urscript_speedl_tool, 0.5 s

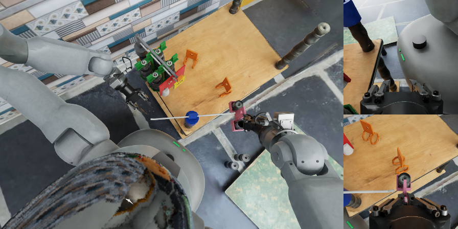R 274 689 149, -4 86 50, 100 0 6, 6. L -110 872 212, 58 66 -47, -76 24 -60, 39. Camera 1257, 0 98 21, 100 0 0

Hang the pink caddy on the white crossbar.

speedl(in_tool([-0.002, -0.042, 0.005, 0.00, 0.00, 0.00]), a=5) # right
rq_move(255) # right
speedl(in_tool([0.000, 0.000, 0.000, 0.00, 0.00, 0.00]), a=5) # left
rq_move(149) # left
